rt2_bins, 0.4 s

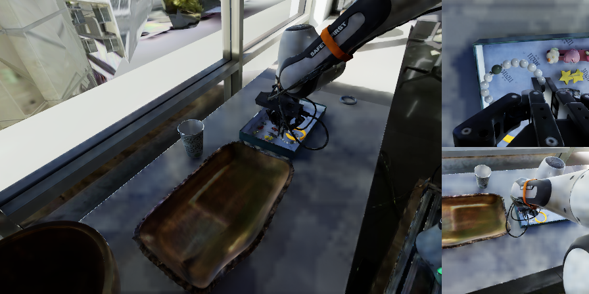R 520 -43 56, 0 -1 -100, 100 9 0, 11. Camera 203 568 574, 54 -53 -66, -72 -69 -4

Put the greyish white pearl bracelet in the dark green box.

0 129 129 114 128 128 128 254
